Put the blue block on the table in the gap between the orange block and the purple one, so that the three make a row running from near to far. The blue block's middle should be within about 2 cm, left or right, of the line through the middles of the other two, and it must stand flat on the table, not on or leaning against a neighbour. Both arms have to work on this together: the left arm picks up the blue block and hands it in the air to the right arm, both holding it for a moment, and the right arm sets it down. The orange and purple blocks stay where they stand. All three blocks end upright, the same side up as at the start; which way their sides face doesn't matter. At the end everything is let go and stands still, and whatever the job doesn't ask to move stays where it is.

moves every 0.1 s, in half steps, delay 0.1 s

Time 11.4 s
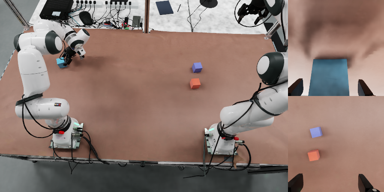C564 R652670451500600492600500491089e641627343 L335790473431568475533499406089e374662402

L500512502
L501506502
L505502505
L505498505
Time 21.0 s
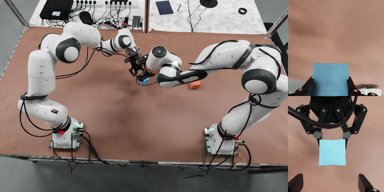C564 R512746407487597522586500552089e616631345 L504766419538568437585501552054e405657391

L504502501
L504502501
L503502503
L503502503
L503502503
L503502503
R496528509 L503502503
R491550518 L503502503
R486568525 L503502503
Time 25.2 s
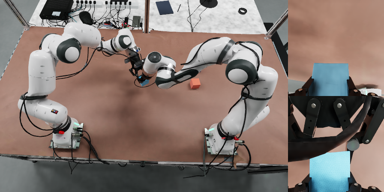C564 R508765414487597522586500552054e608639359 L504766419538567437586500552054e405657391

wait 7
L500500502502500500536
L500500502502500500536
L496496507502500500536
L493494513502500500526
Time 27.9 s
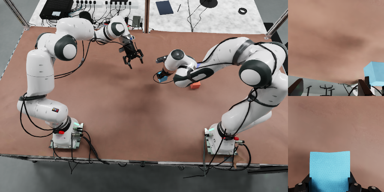C564 R546768424492597524594499535054e621631351 L495755436540567437585498553089e400658394

R610496514500510502490 L492520506501502506500
R610496514500510500490 L492520506501502506500
R608496514500510500490 L492520506501502506500
R606496513500510500490 L495518505
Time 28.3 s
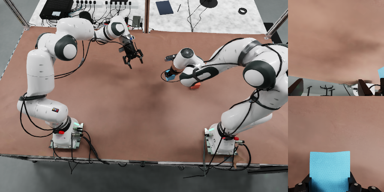C564 R561768428493597524596499529054e625630347 L494755436539567437585499552089e400658395

R606496513501510502490 L497512503
R606498513501510502490 L501506502
R608498514502508500490
R608498514502508500490
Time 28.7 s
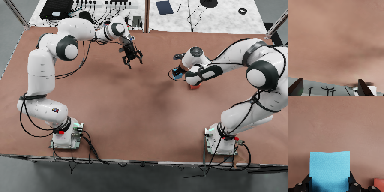C564 R576769431494597525597500523054e628628345 L494757437538568437586500551089e400660395

R605496515502510500490
R603496515502510500490
R603496515502510500490
R604496513501510502490
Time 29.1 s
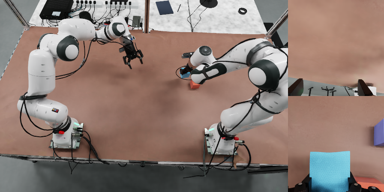C564 R590770435496597525599499517054e630628344 L494757437538568437586501552089e401660395

R600496512501508502490
R592496510502508500490
R578496509502506500490
R565496505502506500490
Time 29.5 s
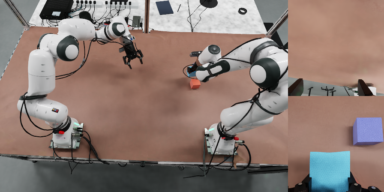C564 R604771438497597525599500511054e633628344 L494757437538568437586501552089e401660395

R553494503
R537494499
R532494497
R530494497502500500490
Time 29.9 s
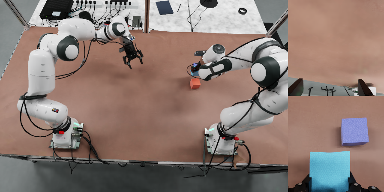C564 R609771439498597525600500509054e634628344 L494757437538568437586501552089e401660395

R530494497
R532494497500502500490
R532496497
R532496497
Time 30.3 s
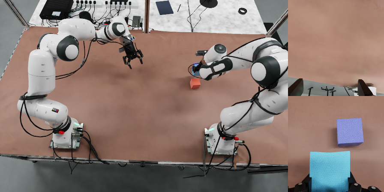C564 R612771440499597526600500507054e634628344 L494757437538568437586501552089e401660395

R528496496
R522496495
R516496494
R512496493
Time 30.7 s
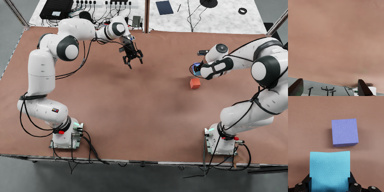C564 R614771440499597526600499507054e634628344 L494757437538568437586501552089e401660395

R512496493
R510496494
R508494494
R503494497
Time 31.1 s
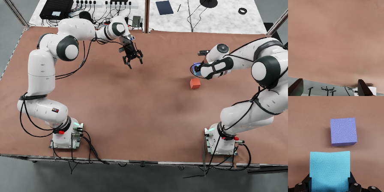C564 R615771440498597525600500508054e635627344 L494757437537568437586501552089e401660395

R500496498
hold
hold
hold
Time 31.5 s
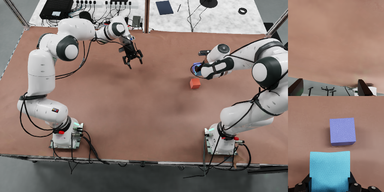C564 R616770439498597526600500508054e635627343 L494757437537568437586501552089e401659395

hold
R497532505500504502490
R494556509500508502490
R492574515500510502490
R492570515500508500490
R492572515498506501490
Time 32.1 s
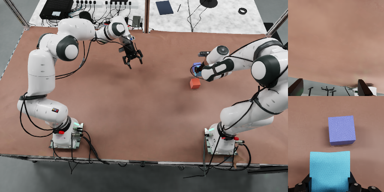C564 R616775439499596526600500505054e635628347 L494757437537568437586501552089e401659395

R490566516
R487560519
R485554521
R485550521
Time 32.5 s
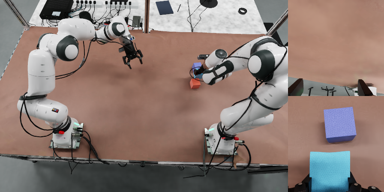C564 R617781438499597526600500503054e635630353 L494757437537568437586501552089e401659395

R487548519
R487544519
R489544518
R489544518
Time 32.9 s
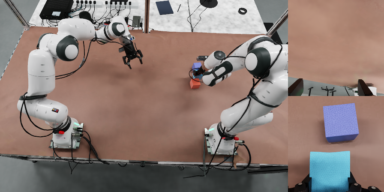C564 R616784439499597526600500503054e634632357 L494757437537568437586501552089e401659395

R490540516
R490534516
R488528516
R490524516
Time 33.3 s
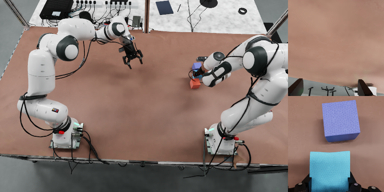C564 R616786439499597526600500503054e633633360 L494757437537568437586501552089e401659395

R490522516
R490522514
R491522512
R492520508
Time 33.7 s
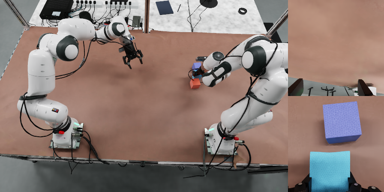C564 R615788440499597526600500503054e633634362 L494757437538568437585501552089e401659395

R495514505
R498504501
hold
R500496498
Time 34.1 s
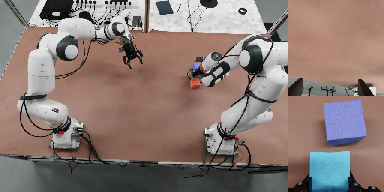C564 R615790441499597525600500503054e632636364 L494757437538568437585501552089e401659395

R501496496
R501496496
R501496496
R501496496
R501496496
R501496496
R501496496
R501494496500500500536
R501494496500500500536
R501492496500500500536
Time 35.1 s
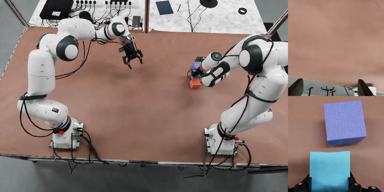C564 R615790441499597525600500503061e632636364 L494757437538568437585501552089e401659395

R501488494500500500528
R501446486500500500514
R502402476
R507362465
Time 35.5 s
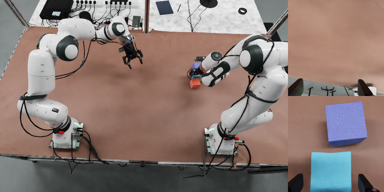C564 R613787442498597526600501503089e633633359 L494757437538568437585501552089e401659395

R513334454
R518370453
R512418458
R510466465
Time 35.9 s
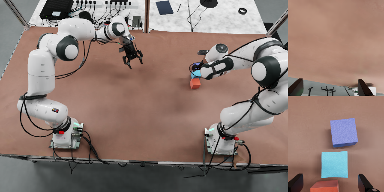C564 R614766439500596527600500502089e634627342 L494757437538568437585501552089e401659395

R506498477
R502508484
R500506492
R499504496
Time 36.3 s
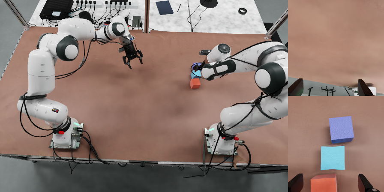C564 R615766436499596526600500503089e634626336 L494757437538568437585501552089e401659395

hold
hold
hold
hold
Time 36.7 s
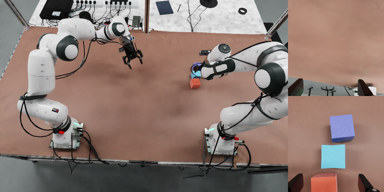C564 R615766436499597525600500503089e634626336 L494757437538568437585501552089e401659395

hold
hold
hold
hold
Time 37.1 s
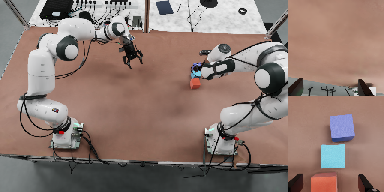C564 R615766436499597525600500503089e634626336 L494757437538568437585501552089e401659395

hold
hold
hold
hold
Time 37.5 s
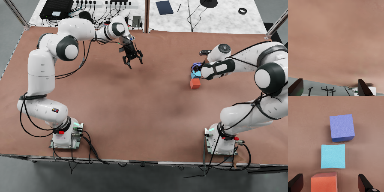C564 R615766436499597525600500503089e634626336 L494757437538568437585501552089e401659395

hold
hold
hold
hold
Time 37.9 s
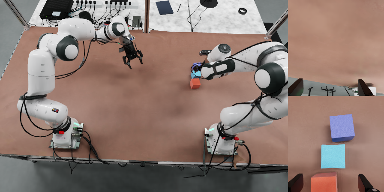C564 R615766436499597525600500503089e634626336 L494757437538568437585501552089e401659395

done
